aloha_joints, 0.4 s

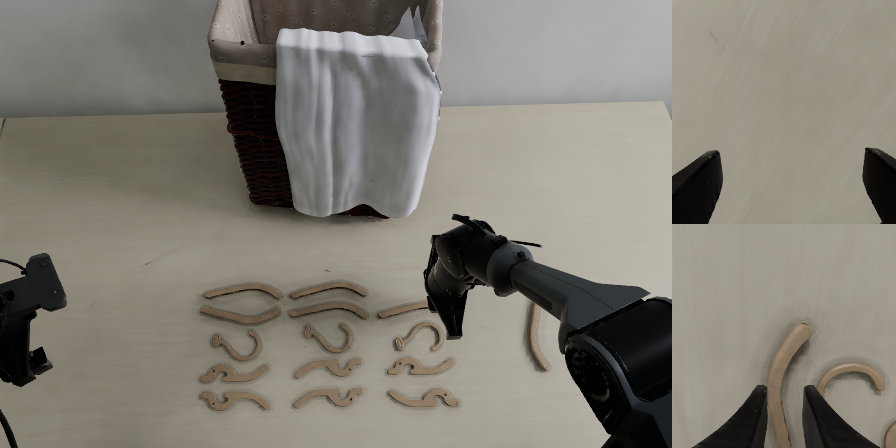R joints 25 107 -58 -2 45 112, 295 -173 47, 0 0 -100, -100 -6 0, 19. L joints 30 84 -48 1 58 88, 205 427 124, 2 2 -100, -84 -54 -2, 80. Camera -2 3 855, 48 -1 -88, 0 -100 1
[0.516, 1.463, -0.844, 0.015, 1.007, 1.536, 0.80, 0.434, 1.872, -1.015, -0.043, 0.792, 1.960, 0.19]

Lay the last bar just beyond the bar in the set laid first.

[0.516, 1.463, -0.844, 0.015, 1.007, 1.536, 0.80, 0.311, 1.751, -0.939, -0.033, 0.826, 1.490, 0.34]
